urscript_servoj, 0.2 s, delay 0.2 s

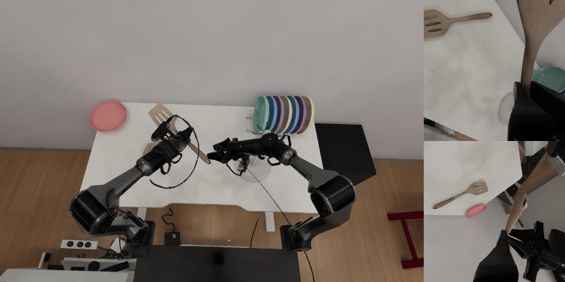R joints 30 92 -58 77 46 105, 266 28 315, 9 87 -49, -81 35 48, 56. L joints -37 78 -56 28 39 -102, 322 147 305, 59 -13 -79, 56 -64 53, 13. Camera -113 41 1141, 46 -1 -89, 3 -100 2
servoj([0.5226, 1.6128, -1.0107, 1.3524, 0.8105, 1.8261]) # right
rq_move(112) # right
servoj([-0.6484, 1.3661, -0.9795, 0.4881, 0.6856, -1.7820]) # left
rq_move(221) # left

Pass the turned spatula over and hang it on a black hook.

servoj([0.5323, 1.6497, -1.0293, 1.4242, 0.7950, 1.8745]) # right
rq_move(113) # right
servoj([-0.6521, 1.3438, -0.9784, 0.5115, 0.6744, -1.7883]) # left
rq_move(255) # left
